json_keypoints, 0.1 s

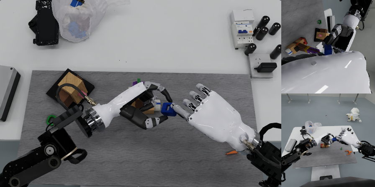R 351 -69 366, 22 82 -53, 15 51 85, 17, tips -55 116 183, -63 160 203, -63 120 151, -83 124 141, -103 129 132. L 354 -52 357, -25 -97 5, 97 -25 -1, 34, tips 36 111 188, 38 181 198, 43 127 147, 64 131 139, 85 135 132. Camera 150 3 977, 36 1 -93, 2 -100 0
{"right": {"points": [325.2, -167.3, 430.3, 348.7, -78.7, 350.7, 354.3, -59.9, 381.6], "thumb": [-55.5, 116.5, 183.5], "index": [-63.0, 160.1, 202.7], "middle": [-63.2, 119.8, 150.7], "ring": [-83.2, 124.3, 140.7], "little": [-103.4, 129.4, 131.8]}, "left": {"points": [383.8, 64.2, 350.7, 379.9, -58.6, 356.4, 327.9, -45.2, 357.0], "thumb": [36.2, 111.1, 187.8], "index": [38.4, 180.9, 198.4], "middle": [43.0, 126.7, 146.7], "ring": [64.4, 131.4, 139.5], "little": [85.5, 135.1, 132.4]}}

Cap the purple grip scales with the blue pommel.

{"right": {"points": [325.1, -167.3, 430.1, 349.9, -74.4, 357.5, 353.0, -64.2, 374.4], "index": [-63.0, 159.9, 202.7], "middle": [-63.1, 119.8, 150.6]}, "left": {"points": [382.5, 60.1, 351.9, 378.6, -62.7, 357.6, 326.2, -49.0, 358.1], "thumb": [36.2, 111.5, 187.8], "index": [38.5, 180.5, 198.4], "middle": [43.0, 126.7, 146.6]}}
